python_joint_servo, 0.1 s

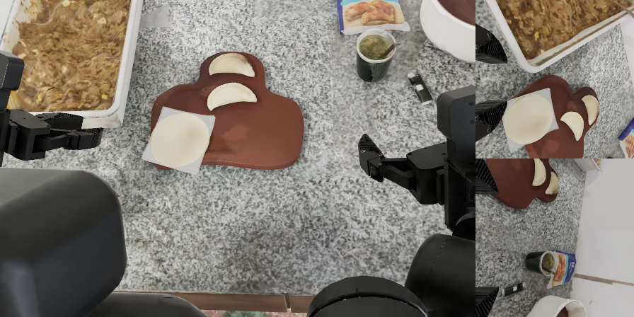R joints 23 -12 -31 -155 0 72 46, 369 -328 206, 78 23 -58, 28 -96 -1, 105. L joints -5 34 4 -133 46 89 -7, 416 199 135, 47 -41 -78, -51 -85 13, 48. Camera 21 -178 862, 41 12 -90, 4 -99 -12
right.servo_j([0.397, -0.211, -0.537, -2.698, 0.006, 1.257, 0.807])
right.gripper.move(0.105)
left.servo_j([-0.089, 0.592, 0.066, -2.328, 0.802, 1.558, -0.121])
left.gripper.move(0.048)

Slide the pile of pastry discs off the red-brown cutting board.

left.servo_j([-0.353, 0.509, -0.131, -1.922, 1.506, 1.558, 0.629])
left.gripper.move(0.047)
